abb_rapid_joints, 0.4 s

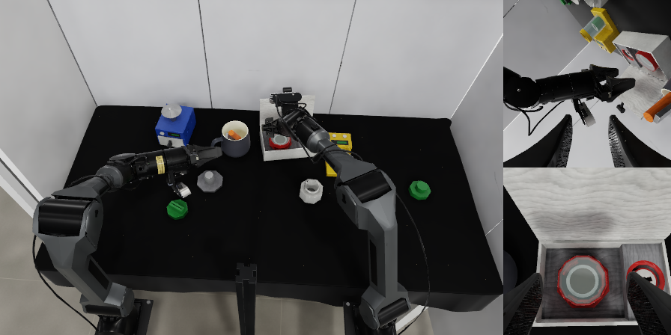R joints 27 119 -99 -22 39 33, 513 -96 112, 63 9 -77, 13 -99 0, 70. L joints -4 92 -49 81 -63 84, 349 91 189, 38 -90 -19, 59 40 -71, 30. Camera -243 -19 961, 58 1 -81, 2 -100 0
T_ROB_R: MoveAbsJ [26.8,118.6,-99.3,-22.0,39.4,32.6], vmax, fine, tool0;
T_ROB_R: g_MoveTo 69.5;
T_ROB_L: MoveAbsJ [-4.5,91.8,-49.4,81.0,-62.8,84.0], vmax, fine, tool0;
T_ROB_L: g_MoveTo 29.9;

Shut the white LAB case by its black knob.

T_ROB_R: MoveAbsJ [23.6,118.3,-109.3,-27.1,33.8,31.6], vmax, fine, tool0;
T_ROB_R: g_MoveTo 66.8;
T_ROB_L: g_MoveTo 30.3;
